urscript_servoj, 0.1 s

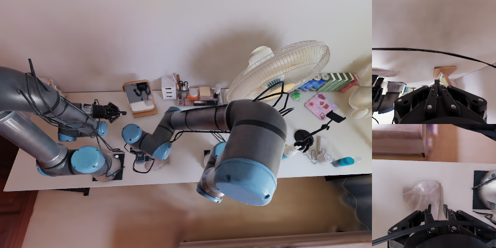R joints 151 -90 136 -135 -91 60, 60 82 43, 1 -1 -100, -3 100 -1, 40. L joints 90 -76 159 -191 -145 67, 296 221 77, 19 -82 -54, 97 23 -1, 0. Camera -187 -97 950, 42 -4 -91, -5 -100 2
servoj([2.6431, -1.5790, 2.3756, -2.3646, -1.5821, 1.0489]) # right
rq_move(140) # right
servoj([1.5765, -1.3313, 2.7711, -3.3409, -2.5391, 1.1694]) # left
rq_move(254) # left

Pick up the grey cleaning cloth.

servoj([2.6466, -1.5656, 2.3789, -2.3777, -1.5745, 1.0524]) # right
rq_move(137) # right
servoj([1.5703, -1.2932, 2.7757, -3.3891, -2.5412, 1.1705]) # left
rq_move(255) # left
